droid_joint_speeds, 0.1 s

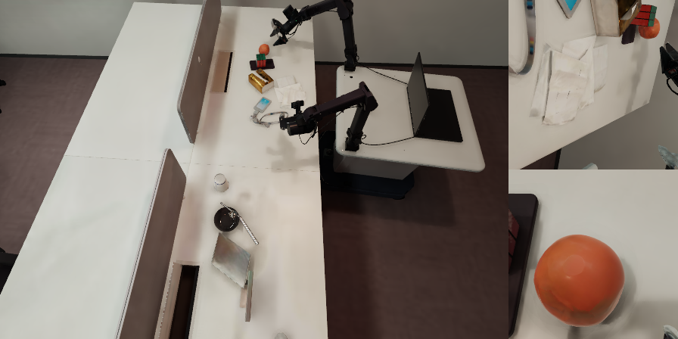R joints -18 113 79 -12 -28 -25, 514 -387 105, 71 25 -66, 32 -95 -1, 86. L joints 22 94 77 -69 61 -3, 343 275 202, 34 -80 -50, 22 -45 87, 87. Camera 421 1155 1258, 6 -45 -89, -99 -14 0

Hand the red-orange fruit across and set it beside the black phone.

[0.01, 0.01, 0.00, 0.01, 0.00, 0.01, 0.00, 0.00, 0.00, 0.00, 0.00, 0.00, 0.00, 0.00]
